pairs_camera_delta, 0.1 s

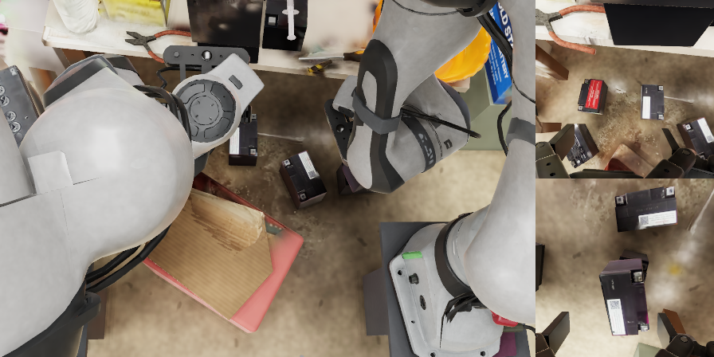R 214 -49 1051, 8 33 94, -26 -90 34, 88. L -108 -113 912, -11 -12 99, 99 2 11, 88. Camera 1216, 7 -29 -95

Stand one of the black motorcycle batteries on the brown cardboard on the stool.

R: position x=+14 y=-5 z=+24 rotation rx=+0.9 ry=-1.9 rz=-6.9 | L: position x=+13 y=+1 z=+41 rotation rx=+1.5 ry=-0.2 rz=-0.1
